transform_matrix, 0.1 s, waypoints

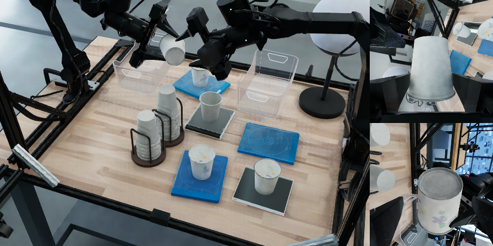R -93 29 337, 1 88 -48, -2 48 88, 73. L -62 82 318, 0 -94 -35, -33 33 -88, 64. Camera -977 -293 917, 70 26 -66, 34 -94 0
right matrix: -1.000 -0.016 0.007 -0.093 -0.002 0.476 0.880 0.029 -0.017 0.879 -0.476 0.337; gripper: 0.073
left matrix: -0.942 -0.335 0.000 -0.062 -0.117 0.328 -0.937 0.082 0.314 -0.883 -0.348 0.318; gripper: 0.064

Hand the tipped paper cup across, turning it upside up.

right matrix: -0.993 0.116 0.005 -0.083 0.064 0.507 0.860 0.001 0.097 0.854 -0.511 0.337; gripper: 0.074
left matrix: -0.942 -0.337 -0.003 -0.062 -0.115 0.330 -0.937 0.083 0.317 -0.882 -0.349 0.318; gripper: 0.062
